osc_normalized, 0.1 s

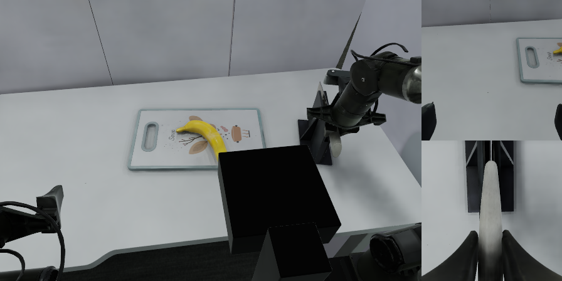R 278 -292 140, 27 -7 -96, -23 -97 1, 18. L 110 291 254, 86 -4 -50, -6 -100 -3, 100. Camera -164 37 659, 65 -7 -76, -11 -99 0

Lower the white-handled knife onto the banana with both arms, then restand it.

[-0.003, 0.000, 0.069, -0.012, -0.039, -0.004, 1.00, 0.000, 0.000, 0.000, 0.000, 0.000, 0.000, -1.00]
